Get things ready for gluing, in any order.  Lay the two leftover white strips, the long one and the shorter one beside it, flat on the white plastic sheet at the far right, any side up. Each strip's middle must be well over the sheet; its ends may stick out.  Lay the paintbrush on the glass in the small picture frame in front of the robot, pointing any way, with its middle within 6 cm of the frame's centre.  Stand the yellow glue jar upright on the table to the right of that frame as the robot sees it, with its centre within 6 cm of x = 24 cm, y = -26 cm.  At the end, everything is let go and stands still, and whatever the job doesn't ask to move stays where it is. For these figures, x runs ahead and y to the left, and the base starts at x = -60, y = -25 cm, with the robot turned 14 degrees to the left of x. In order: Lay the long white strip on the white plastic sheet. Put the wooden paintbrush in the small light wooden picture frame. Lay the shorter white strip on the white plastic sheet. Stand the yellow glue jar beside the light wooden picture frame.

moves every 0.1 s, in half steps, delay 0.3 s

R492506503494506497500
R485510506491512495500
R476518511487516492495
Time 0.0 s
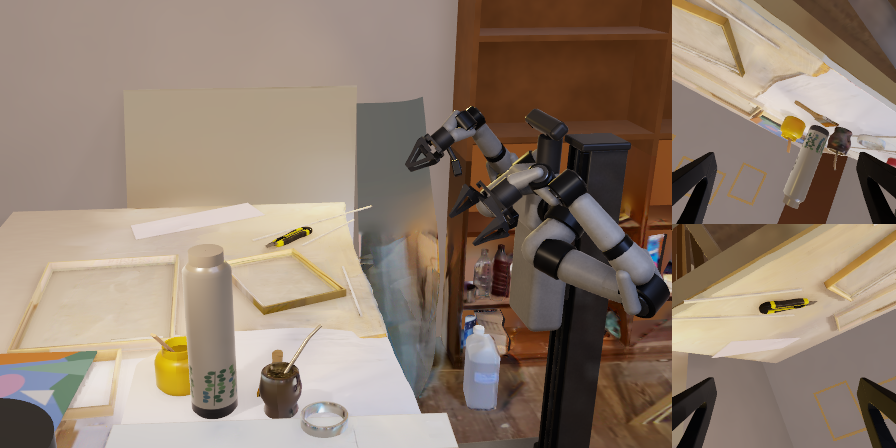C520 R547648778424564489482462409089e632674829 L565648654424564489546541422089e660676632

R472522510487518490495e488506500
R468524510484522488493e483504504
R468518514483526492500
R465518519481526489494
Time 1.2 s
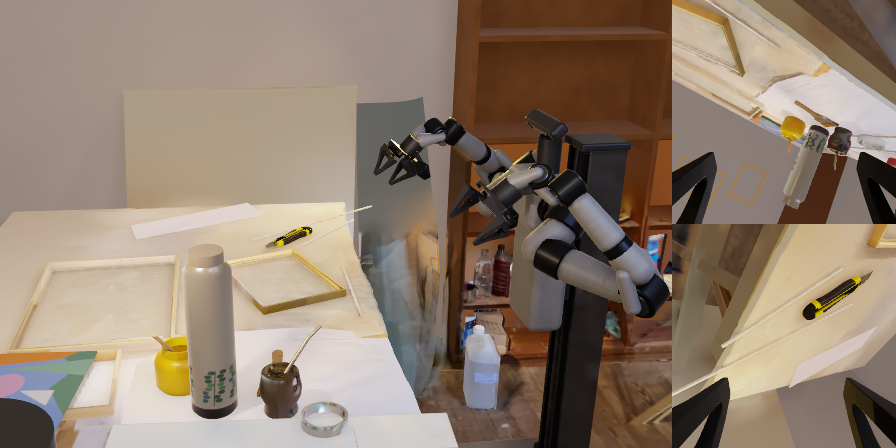C520 R528660787436577497435444449070e625670832 L565648654424564489546541422089e660676632

R462522513481524489500
R460522515481526489494
R462524513481526489500
R462522513479526489494
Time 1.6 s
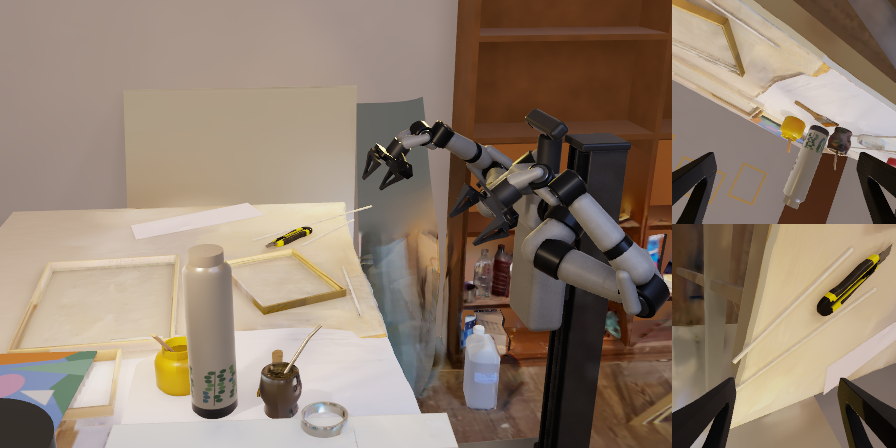C520 R521664790442582496422444471062e619666833 L565648654424564489546541422089e660676632

R462522511479524489500
R462522511479524489494
R462520511481524489500
R460516511481524489494
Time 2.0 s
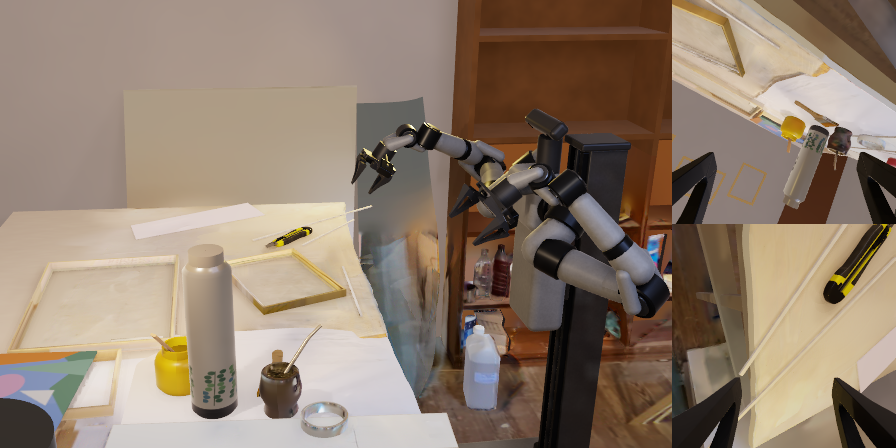C520 R513669794449586495414449496055e613661833 L565648654424564489546541422089e660676632

R460516511479526489500
R460516511479526489494
R460518511481524489500
R460518511481524489494
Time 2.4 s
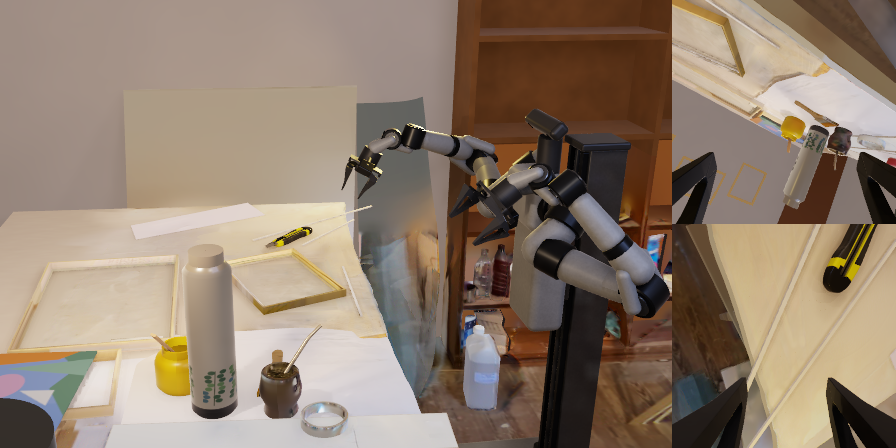C520 R505674797455589490412457519048e606655833 L565648654424564489546541422089e660676632

R462518511481526489500
R462518513481526489494
R460520513481526489500e462458485
R462524513481526489494e462458483
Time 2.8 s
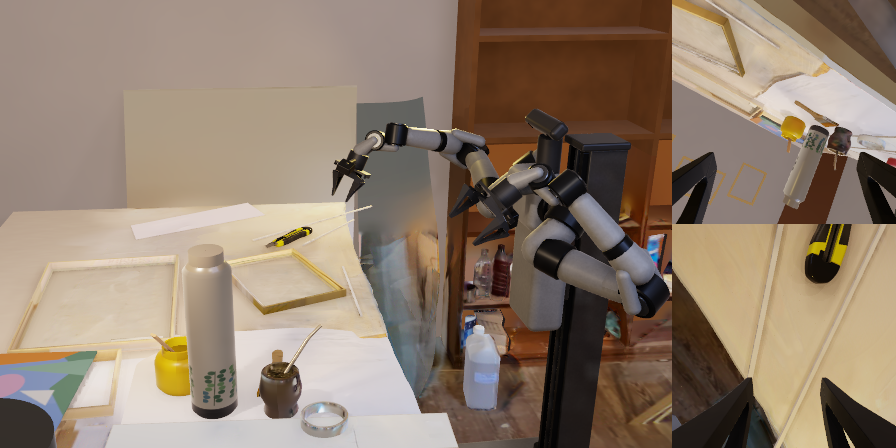C520 R498678800460591485414469542040e599649831 L565648654424564489546541422089e660676632

R462514513481526489500
R456500512483524494494
R460518511483524490500
R481528507489516490500
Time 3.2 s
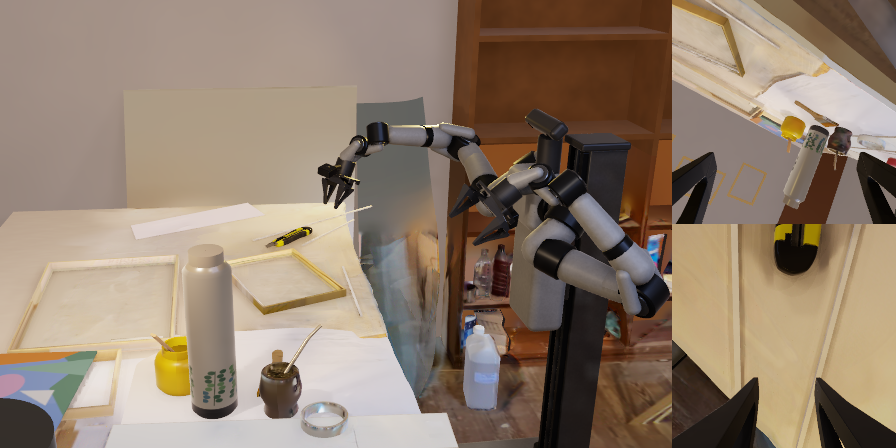C520 R490682803465591478422485561033e592643828 L565648654424564489546541422089e660676632

R487528506493512491500
R483522504491512493500
R481524507493512495500
R489522505495508495500e485484490
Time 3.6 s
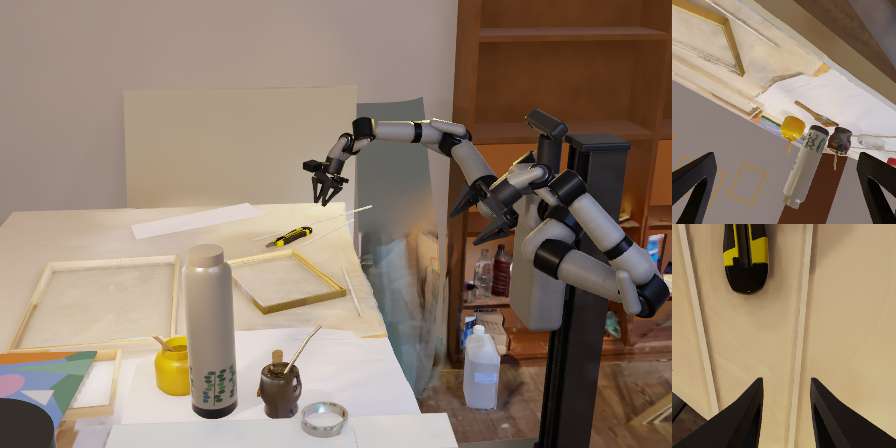C520 R484685805466590473431496572029e585640823 L565648654424564489546541421089e660676632

R496520501499504496500e493482495
R494508499
R492498487
R495508491498500502500
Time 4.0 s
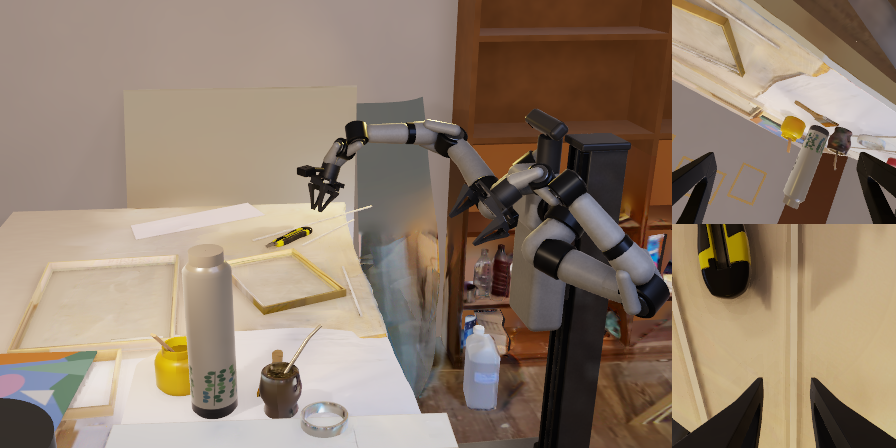C520 R483691808469591473436502577029e583639822 L565648654424564489546541421089e660676632

R495510493
R497512494e498490498
R497504495e500486500
R496496497
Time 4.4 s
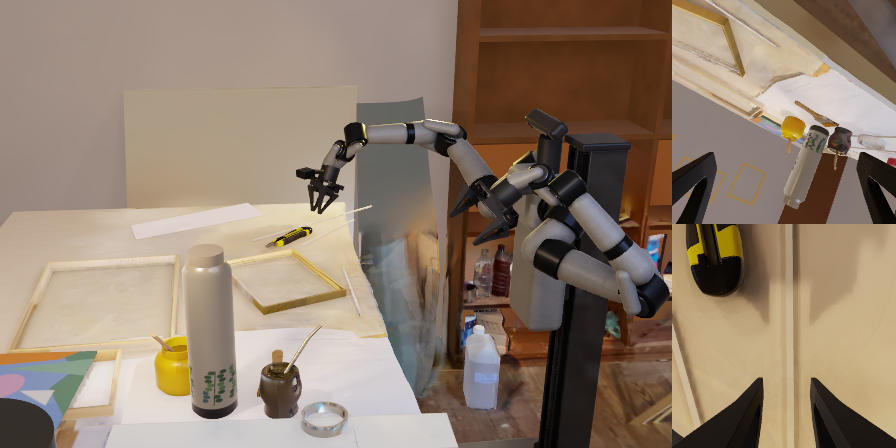C520 R482692807468591472436501577029e582639821 L565648654424564489546541421089e660676632

R495488491
R495492493
R497496494
R499498496
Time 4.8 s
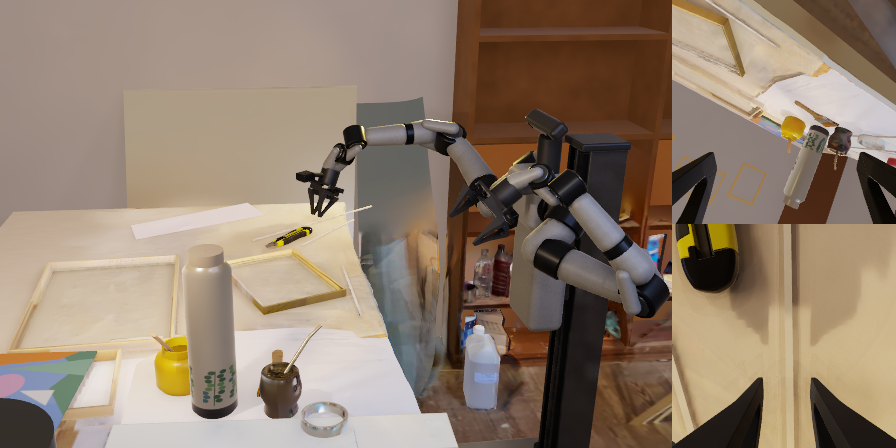C520 R482693807468591472436502577029e582638821 L565648654424564489546541421089e660676632

hold
hold
hold
hold
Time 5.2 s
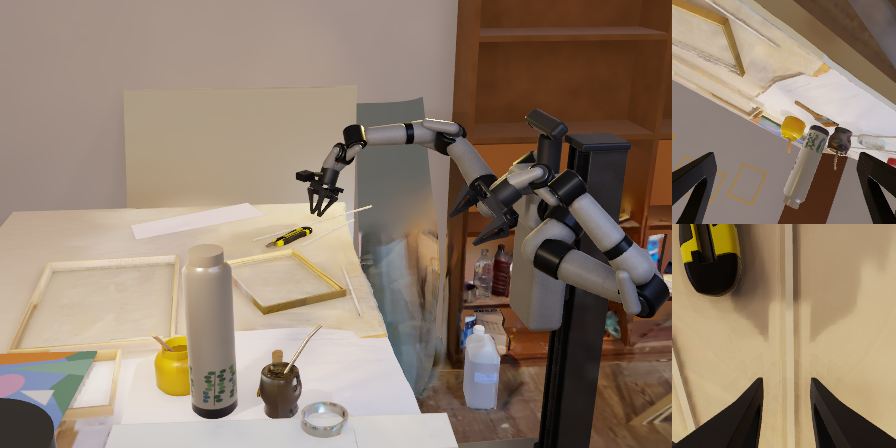C520 R482693807468591472436501577029e582638821 L565648654424564489546541421089e660676632

R498504500
R498512500
R498514502
R500518502
R499522504500498500500
R499518504
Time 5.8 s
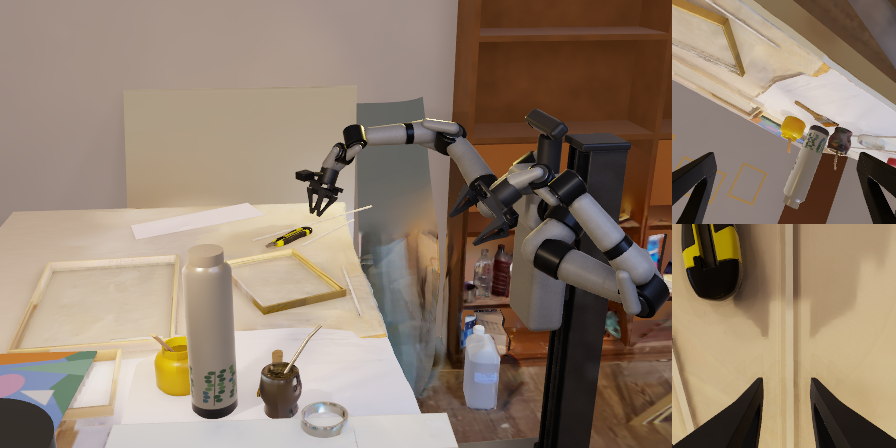C520 R481693806467590472435501576029e582638821 L565648654424564489546541421089e660676632

R501516506e498488498
R501516508e498486498
R503512506
R500508498
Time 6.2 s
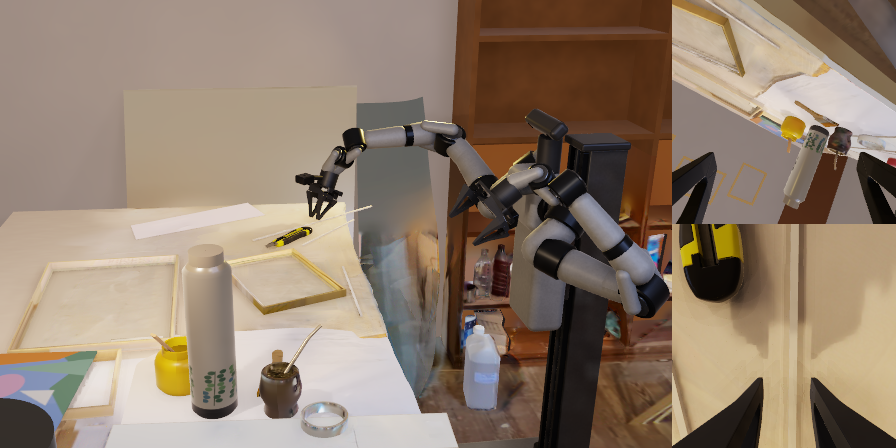C520 R481695806467590471435500576029e582638821 L565648654424564489546541421089e660676632

R500512498
R502514500
R502514502
R504518503
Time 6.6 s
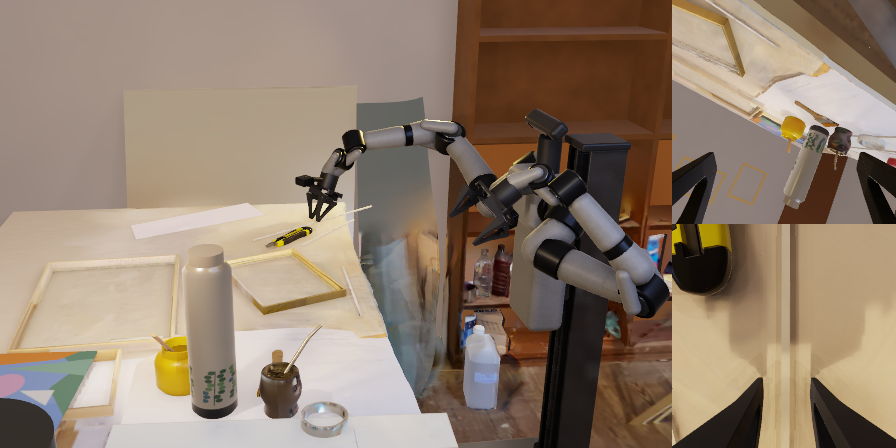C520 R481696807467590471435500576029e582637821 L565648654424564489546541421089e660676632

R504518503e496492497
R504518503e497490495
R503514505
R504514503
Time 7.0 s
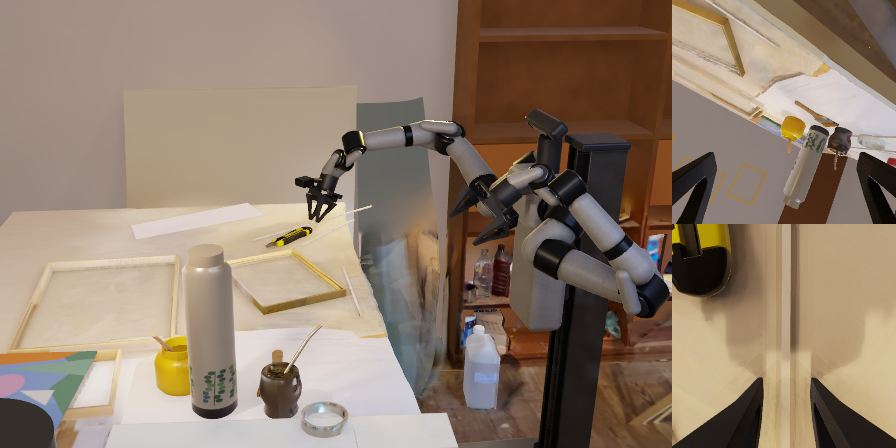C520 R481698807466590471435500576029e581637821 L565648654424564489546541421089e660676632

R504518503
R504520503
R505522505
R500500500500500500500
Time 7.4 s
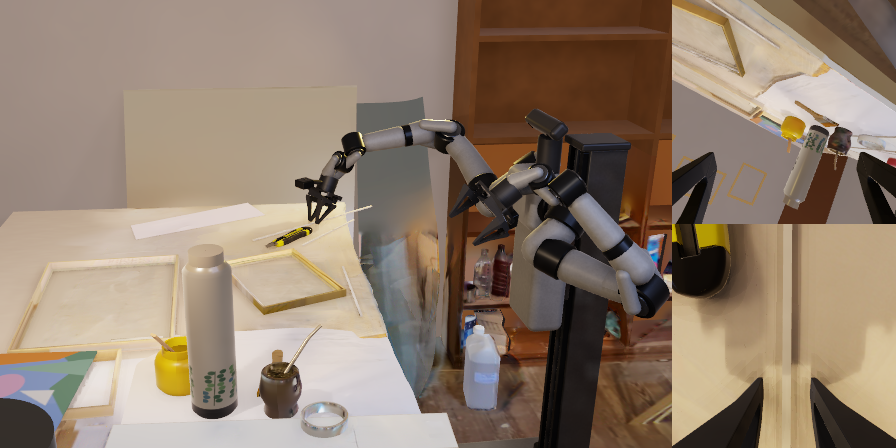C520 R480698806466589471435500576029e581636821 L565648654424564489546541421089e660676632

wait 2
R502506502
R502506502
R502504500
R502502500500500500470
R502502502500500500470
R502504502500500500485
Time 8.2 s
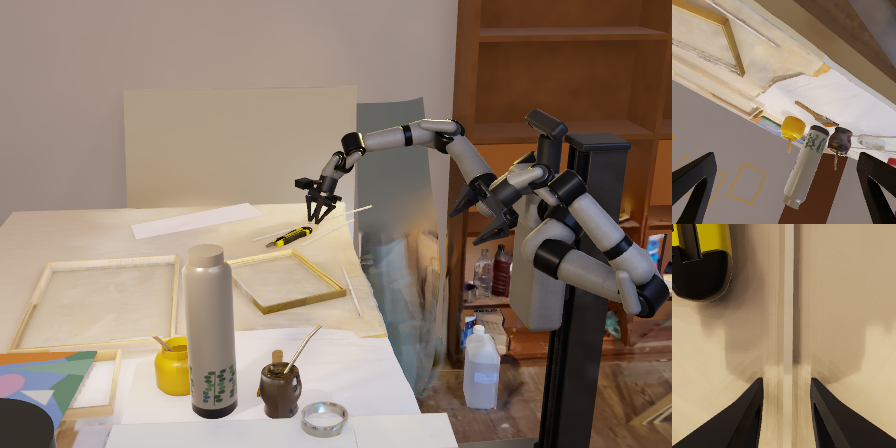C520 R480698806466589471434499575029e581636821 L565648654424564489546541421089e660676632

hold
hold
hold
R500488502
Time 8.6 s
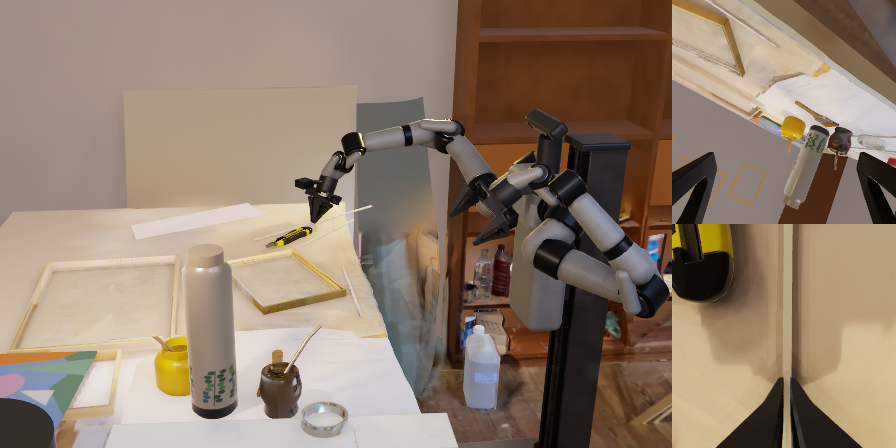C520 R480698806466589471434500575004e581635820 L565648654424564489546541421089e660676632

R500474502
R500452500
R500436500
R500436500
R502444500
R504470503
R502490502
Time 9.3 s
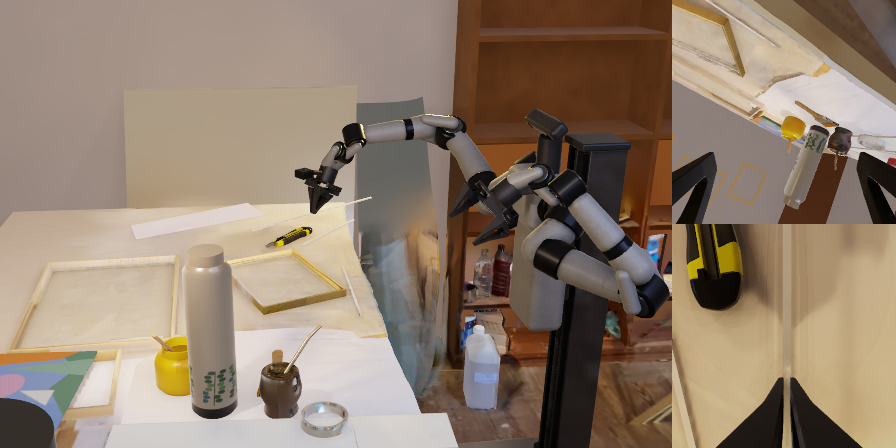C520 R480687806465589471434499575004e582632820 L565648654424564489546541421089e660676632

R502502502
R502502502
R501502504
R504502503
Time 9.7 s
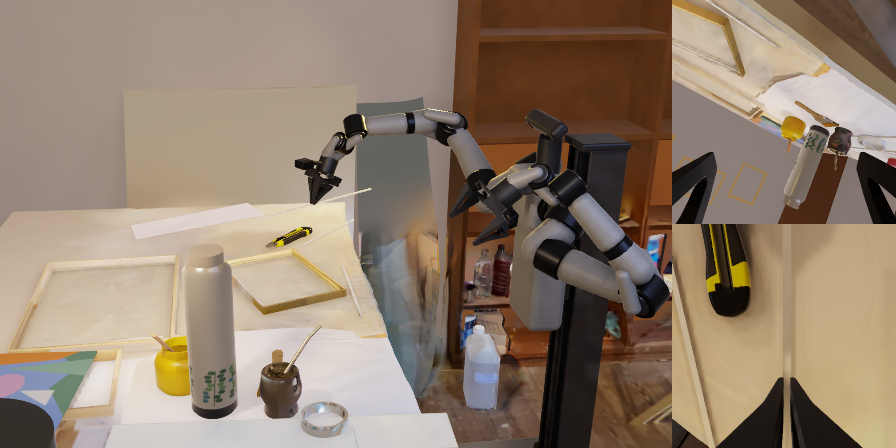C520 R480683805465589471434498575004e582630820 L565648654424564489546541421089e660676632

hold
hold
hold
hold
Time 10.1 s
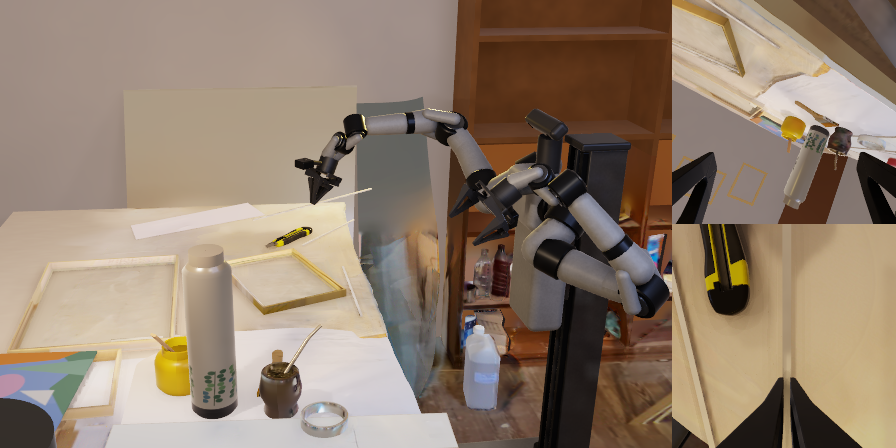C520 R480683806465589471434499575004e582630820 L565648654424564489546541421089e660676632

B505499499
B510498498
B515497496
B518496496
B519496495
B519496495
B519496495
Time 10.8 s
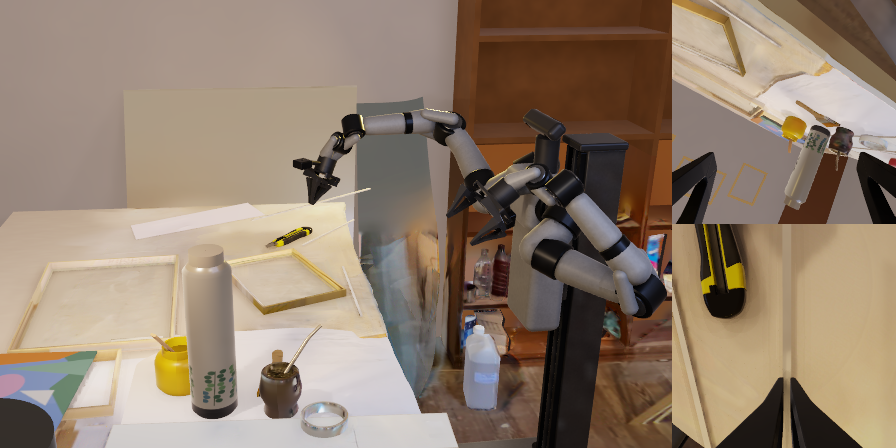C520 R478684806465589471434499576004e580630820 L562648654424564489546541421089e657676632

B519496495
B519496495
B519496495
B519496495
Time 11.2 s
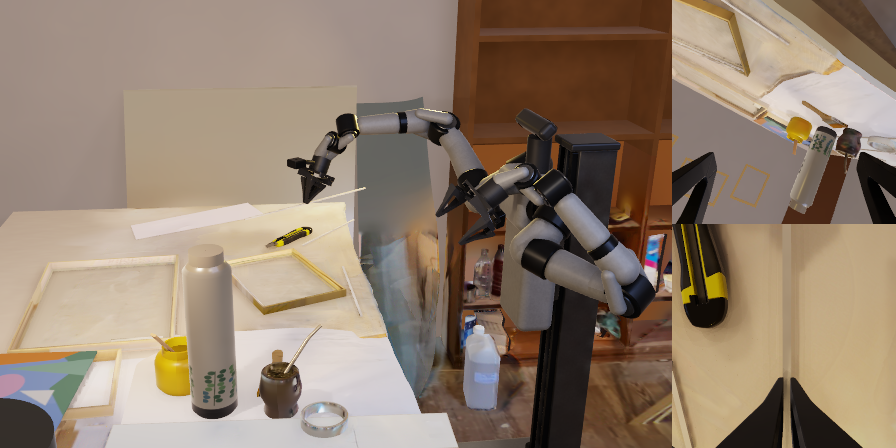C520 R473684808465589471435499576004e575630821 L556648655424564490545541421089e650676632

B519496494
B519496494
B519496495
B519496495
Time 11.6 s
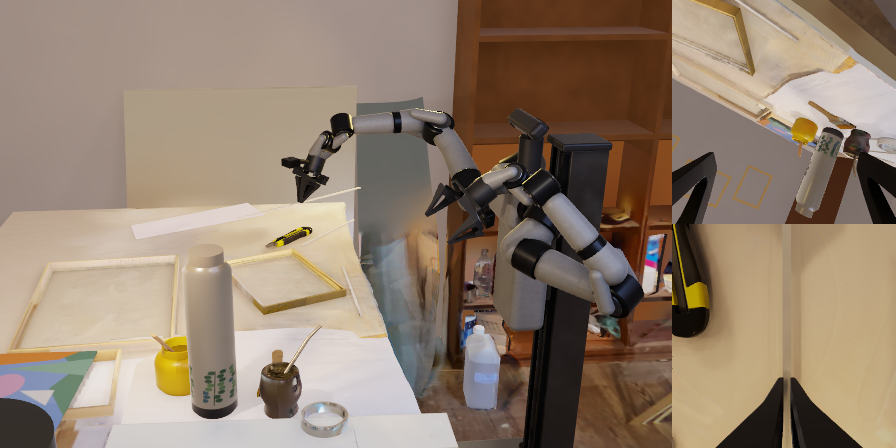C520 R469684810465589472436499577004e572630821 L551648656424564491544541420089e645676632

B519495495
B519495495
B520495494
B520496494
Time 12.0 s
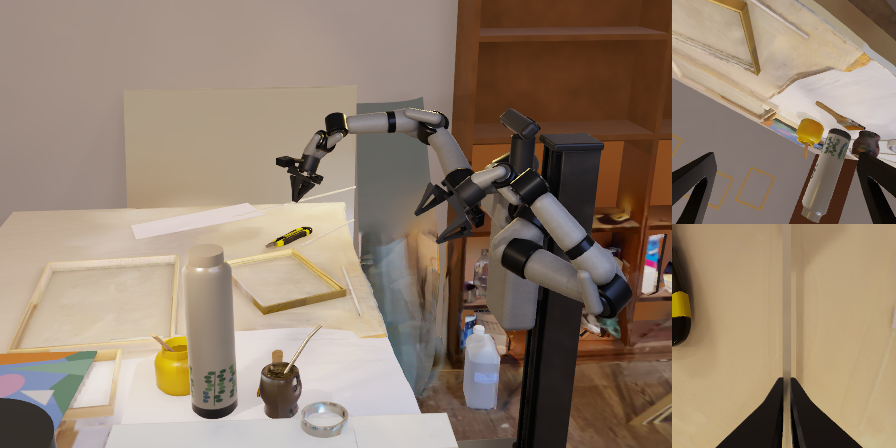C520 R465684812464589472437499578004e568630822 L545648657424564492543541420089e639676632

B520496495
B519496495
B519496495
B519496495
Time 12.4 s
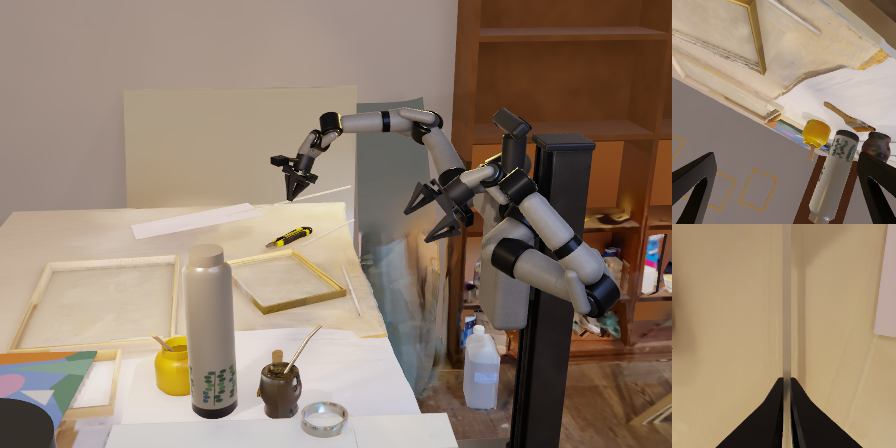C520 R461684815464589473438499578004e563630824 L538648659424564493542541419089e632676633

B519496495
B519496494
B519496494
B519496495
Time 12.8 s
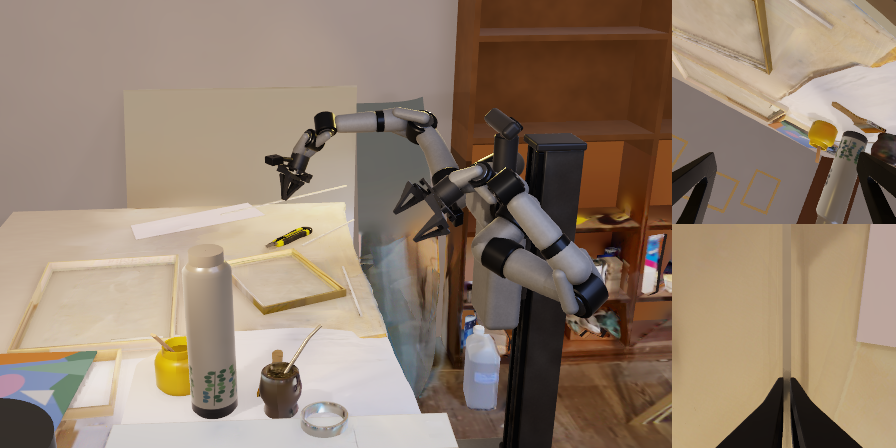C520 R456684817464589473439499579004e559630824 L532648660424564494541541419089e626676633

B519496495
B519496495
B519496495
B519496495
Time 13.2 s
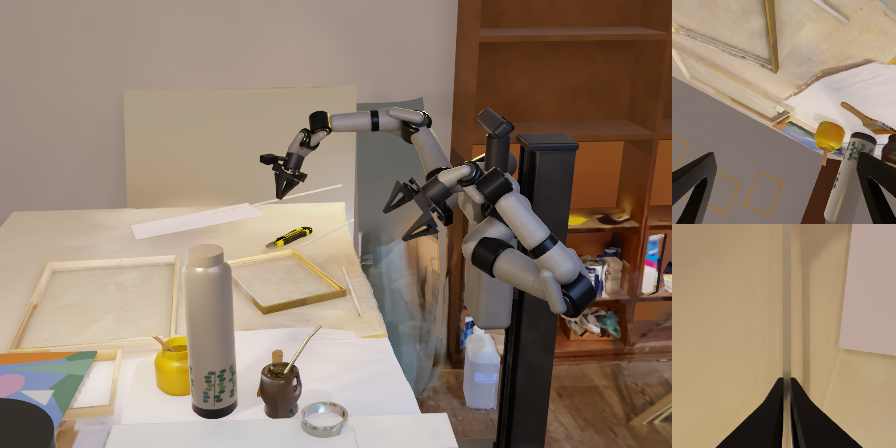C520 R453684819463589473440499580004e556630825 L527648661424564494541541418089e620676633

B519496494
B520496494
B520496494
B520496495
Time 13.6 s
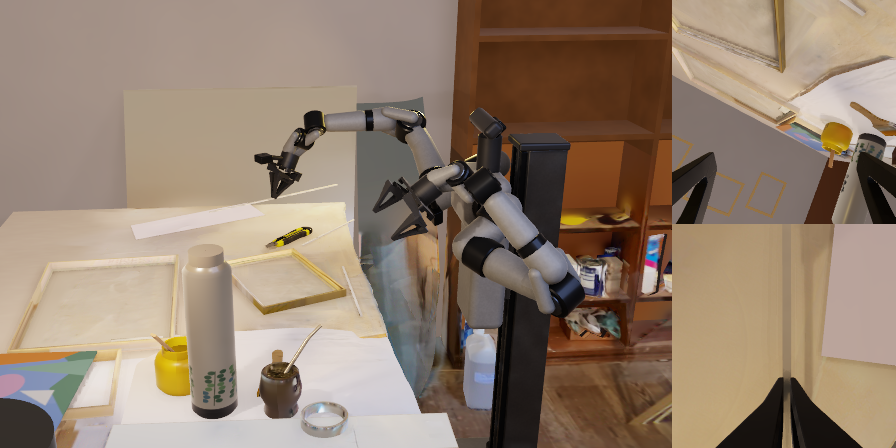C520 R449684821463589474441499580004e552630826 L521648663424564495540541418089e614676633

B519496495
B519496495
B519496495
B519496495
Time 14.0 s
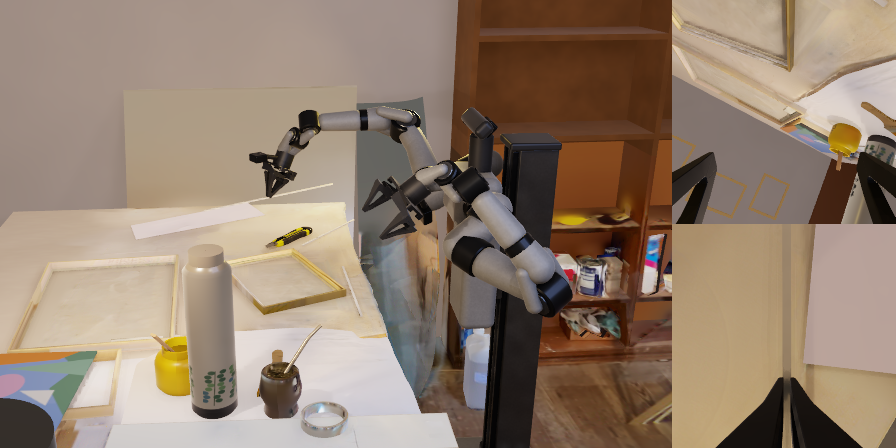C520 R445684823463589474442499581004e548630828 L515648664424564496539541417089e608676634

B519496495
B519496494
B519496494
B519496495
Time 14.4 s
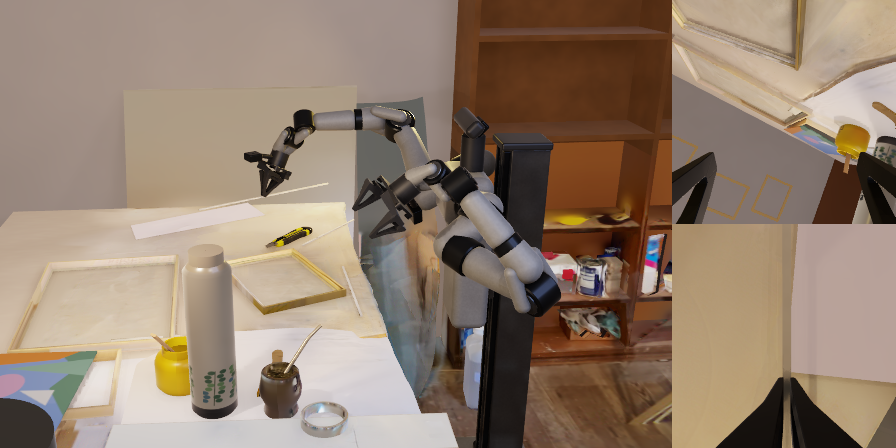C520 R441684826462589475442499582004e544630829 L510648666424564497538541417089e602676634

B519496495
B519496495
B519495495
B520495494
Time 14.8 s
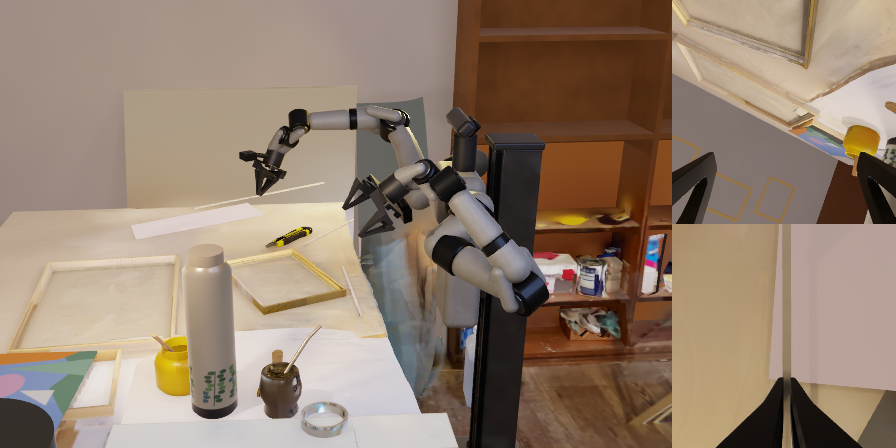C520 R437684828462589475443499582004e540630830 L503648667423564498537541417089e595676635

B520496494
B520496495
B519496495
B519496495
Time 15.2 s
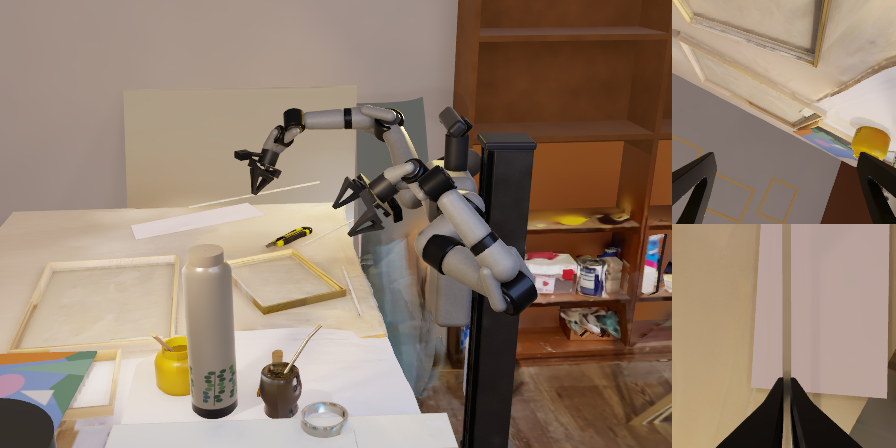C520 R433684831462589475444499583004e536630831 L498648669423564499536541416089e590676636

B519496495
B519496494
B514497496
B510498498
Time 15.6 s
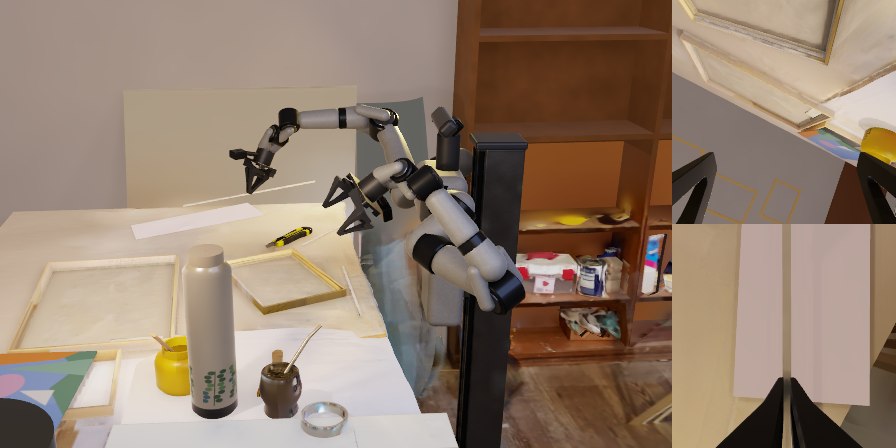C520 R429684833462589476445499584004e532630832 L493648671423564500535541416089e584676636

B505499499
hold
hold
hold
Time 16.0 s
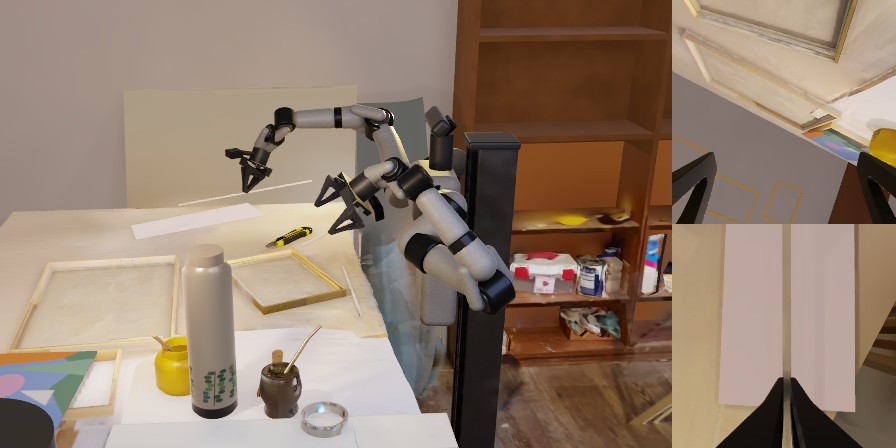C520 R427684834461589476446499584004e529630833 L489648672423564500534541416089e580676637

R484502494 L496506486504496496500
R468506486500502498496 L494512472506492492500
R448510472500502498496 L490516454512486486495
R438514462500502496496 L488520444514482482495e488504496
R450512466 L490516458510486486500e488504496
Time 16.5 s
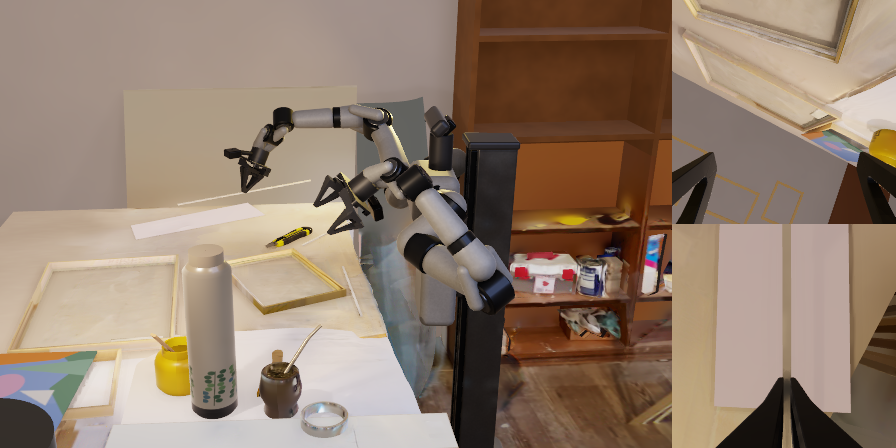C520 R423684835462590477448499586004e524630829 L488649669425567500538543418088e579676636

R454522466502498498496 L490512454510484488500
R448534468500502498496 L488514436514480484500
R462530474 L490516452510486484500
R486538482 L490520454510486484492
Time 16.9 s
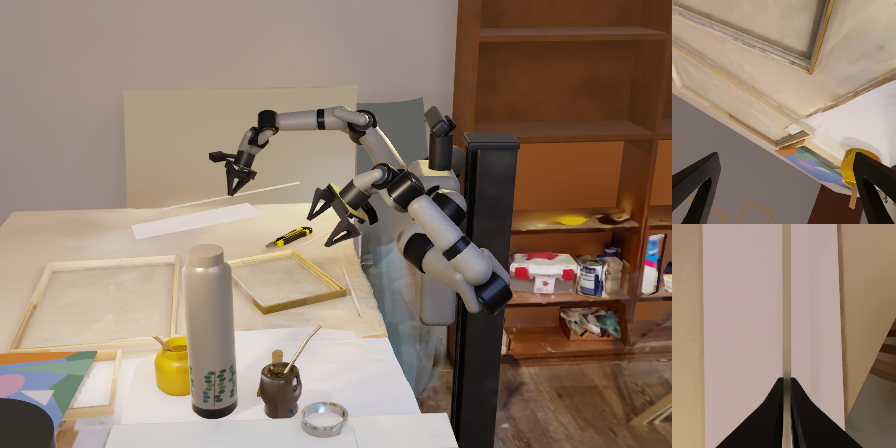C520 R414686830463590479450500586004e515631822 L486652661432573499549545425084e578676636

R498544496 L486524442512482480492
R500534502 L490520450510484484500
R498522500 L490524458510486484500
R496516500 L486524444514482480500
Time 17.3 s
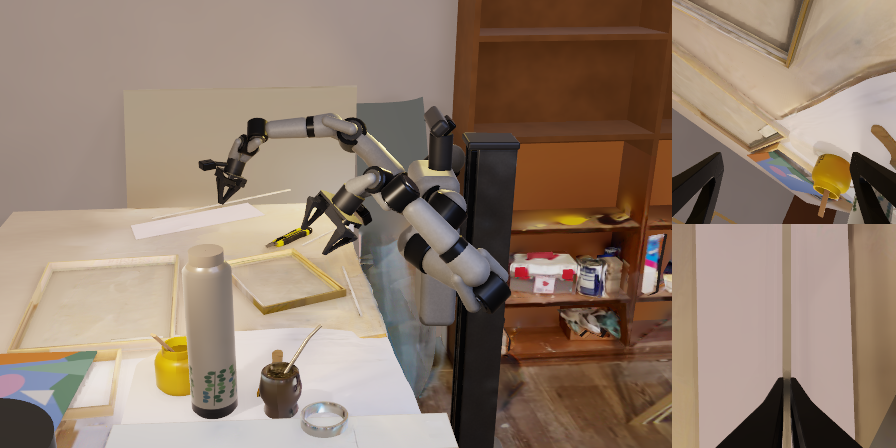C520 R409694826465591478449501586004e509635817 L483656649442582500564545437076e577673634

R496510500e498482498 L490522452510484484500
R498502498498500502518e496468498 L492520456510486482493
R498494502502500502518 L488516444514482480493
R496490496502498502514 L490510450512484484500
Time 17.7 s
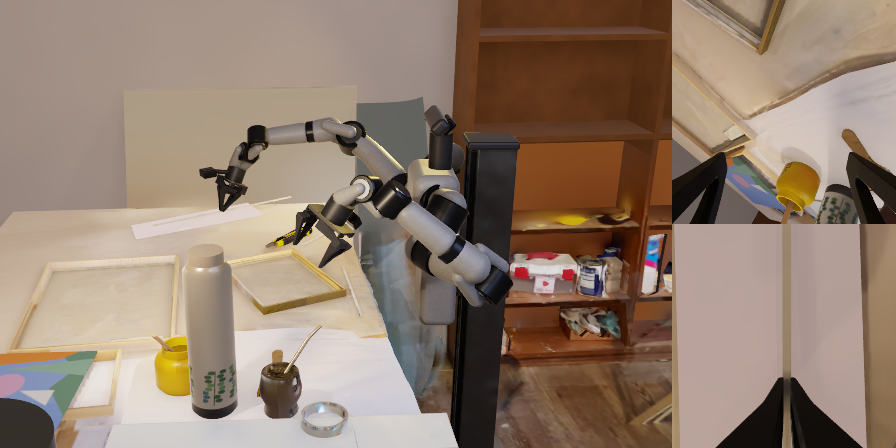C520 R409697827464590477450502586004e509635818 L481660640451587501573542446076e577668633

R498496494 L492504454510486484500
R496498494 L488512442512482480500
R498500496e492468494 L492510452510486482500
R498494502e492464494 L492500456510486484492
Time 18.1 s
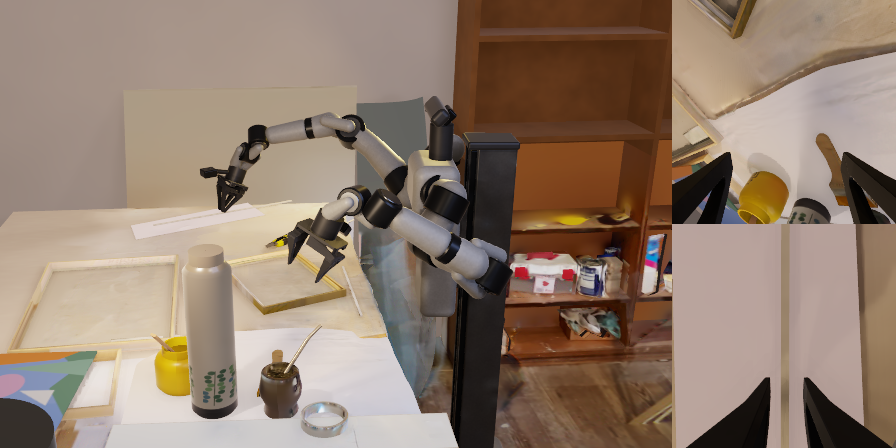C520 R409696827463590478449500586020e509631818 L479663632459591505581539456069e576662633

R498494504 L488506444512482480492
R498500496 L492508454510486484500
R502512498 L490500458508488486500
R500510500 L488510444512484480500
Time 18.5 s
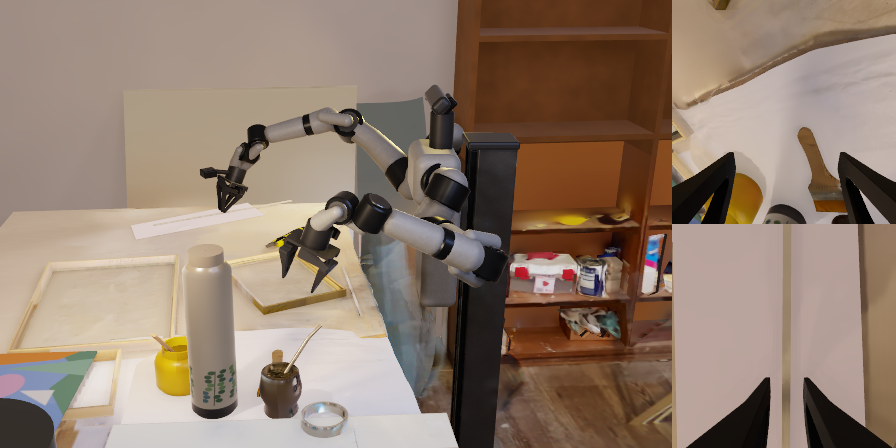C520 R409695827463591478449500586020e508626817 L476668620472595510591530472061e572653631

R500508500 L492512456512486484500
R502502504 L490502460510488486493
R498502504e490476488 L484508450514484482493
R502510502e490480488 L490508460510488484500
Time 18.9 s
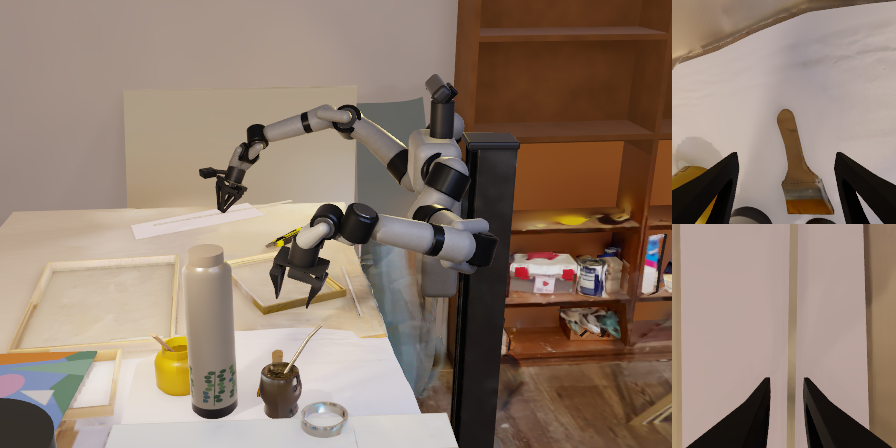C520 R409696826464591478449501586020e507623816 L475672611480597514596522483061e566645630

R502506498 L486496464510490488500
R496500496 L480500456514488486500
R496502496 L488504458510488486500
R500504496 L486500474506492492493
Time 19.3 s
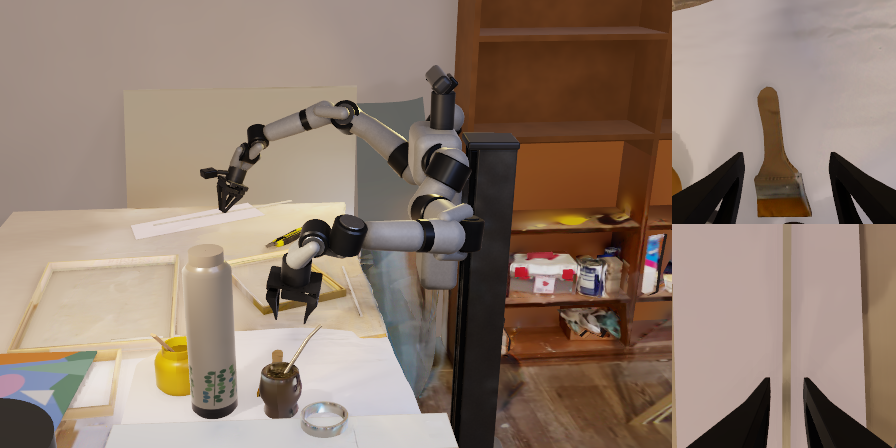C520 R409696827464591478450501586020e506620815 L472675602489597521599513494053e558637629

R502504502 L482506480506494494493
R500504504 L488514480506494492500
R502504504 L488510484504496494500e452450504
R502504500 L488504490e460450504
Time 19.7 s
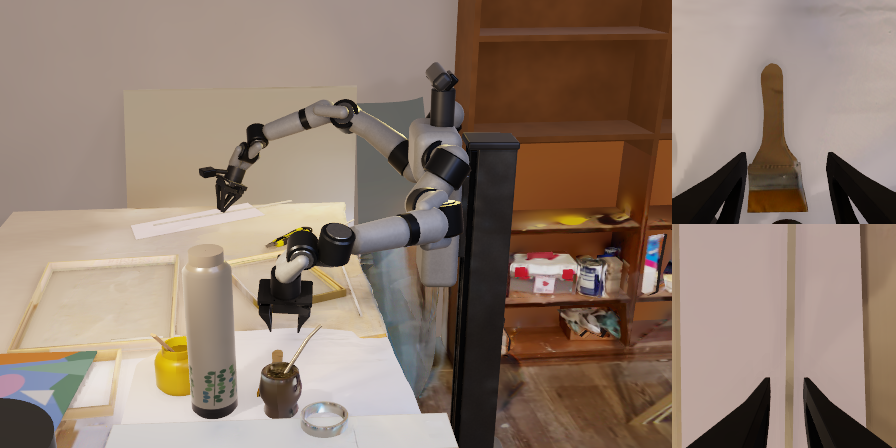C520 R409696827463590478449500586020e505620815 L471679594497596528600502504046e547629629

L482488500
Re496490494 L474484508498502508500
Re496490494 L488502508
R500496498 L498512506e494480500
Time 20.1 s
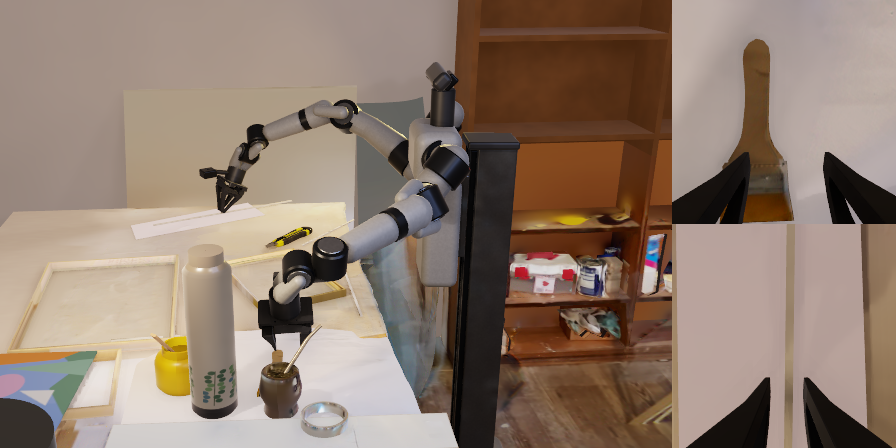C520 R409696827463590478449500586020e505620815 L471683592500596530600498506046e541624629

R498492496 L500514504e490476502
R498494496 L494502504
R498494498 L482486508500502506500
R498496500 L490492504
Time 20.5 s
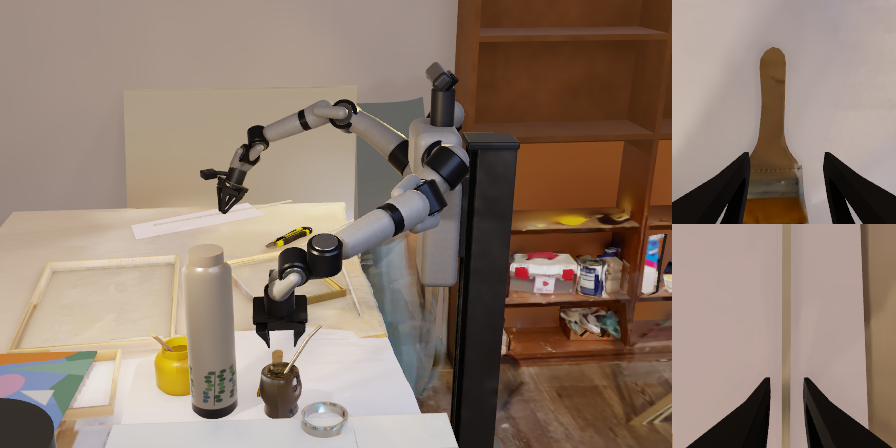C520 R409698827463590478450501586020e505619814 L472687592501596529600497507046e540622629

L494496504
L494496504
L494496502
L494496502
